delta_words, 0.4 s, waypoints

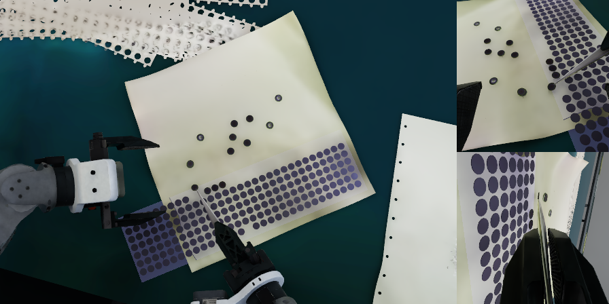R 0 819 49, -50 39 77, -20 -92 34, 4. L -86 771 111, 88 45 14, 10 11 -99, 81. Camera 858, 1 98 19, 100 -1 0

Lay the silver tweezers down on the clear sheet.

R right 1 up 3 tipaway 0 close 4 L right 0 tipaway 0 open 1
